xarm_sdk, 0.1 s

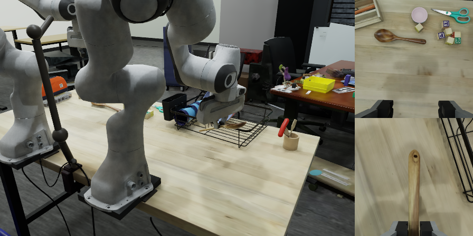R 287 -438 160, 6 8 -99, 94 -35 3, 12. L 337 257 334, 4 -1 -100, 5 -100 1, 46. Camera -598 -808 593, 78 48 -39, 52 -85 -1
right.set_servo_cartesian([287.0, -437.9, 159.7, 178.3, -5.6, 69.9])
right.set_gripper_position(127)
left.set_servo_cartesian([337.2, 257.1, 334.4, 179.4, -2.2, 2.6])
left.set_gripper_position(502)

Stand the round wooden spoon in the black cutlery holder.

right.set_servo_cartesian([321.0, -385.9, 189.6, 180.1, 7.7, 73.0])
right.set_gripper_position(0)
left.set_servo_cartesian([376.4, 273.9, 304.1, 179.5, 1.0, 15.4])
left.set_gripper_position(530)
